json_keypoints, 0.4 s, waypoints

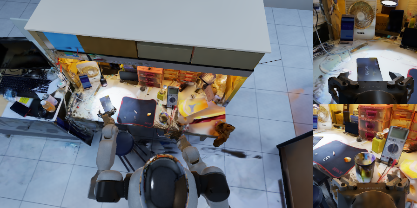R 394 -80 105, 80 34 -50, 39 -92 0, 95. L 579 412 56, 83 30 -48, 34 -94 0, 102. Camera 1 14 1351, 42 0 -91, -3 -100 -1
{"right": {"points": [298.5, -120.2, 164.8, 371.7, -26.8, 104.6, 416.5, -132.6, 104.6]}, "left": {"points": [479.9, 376.4, 112.9, 599.8, 354.6, 55.8, 558.7, 469.2, 55.7]}}

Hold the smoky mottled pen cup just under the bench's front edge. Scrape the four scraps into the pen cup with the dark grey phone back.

{"right": {"points": [325.2, -100.6, 146.8, 398.0, -7.2, 86.5, 443.2, -111.9, 86.7]}, "left": {"points": [519.0, 376.9, 92.6, 640.2, 364.4, 35.5, 590.6, 475.7, 36.0]}}
